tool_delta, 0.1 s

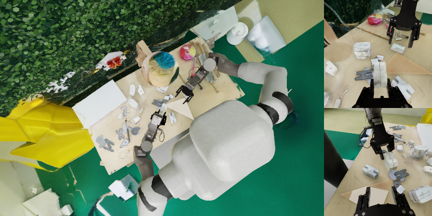R 110 1238 277, -56 57 -61, -74 0 67, 51. L 1 1257 197, 36 51 78, 91 0 -42, 27. Camera 1341, 0 98 18, 100 0 0

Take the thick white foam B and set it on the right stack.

R482496473499499502500 L515497517510501494489
